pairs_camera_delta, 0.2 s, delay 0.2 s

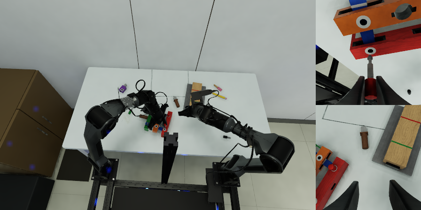R 170 20 935, -11 -8 99, 98 -18 9, 37. L 31 105 978, 42 67 62, 55 -73 41, 13. Camera 1016, -1 -49 -87

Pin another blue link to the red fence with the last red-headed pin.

R: position x=+0 y=+0 z=+0 rotation rx=+0.0 ry=+0.0 rz=+0.0 grip=+1 | L: position x=+2 y=+4 z=+7 rotation rx=+0.1 ry=+0.2 rz=+0.3 grip=-2
